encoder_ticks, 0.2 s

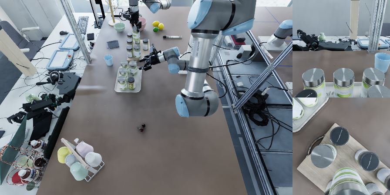R joints 47 -46 104 -114 121 7, 517 -176 250, -1 -1 -100, 70 -71 0, 65. L joints -12 -105 -111 -111 -33 -77, 465 208 178, 91 1 -42, 2 -100 0, 86. Camera 363 1110 1018, 3 -57 -82, -100 -4 -1
2588,1519,3231,748,3423,2128,65,1911,850,789,788,1670,1169,86

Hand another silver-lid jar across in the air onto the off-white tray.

2588,1536,3229,741,3422,2109,25,1911,850,789,788,1670,1169,87
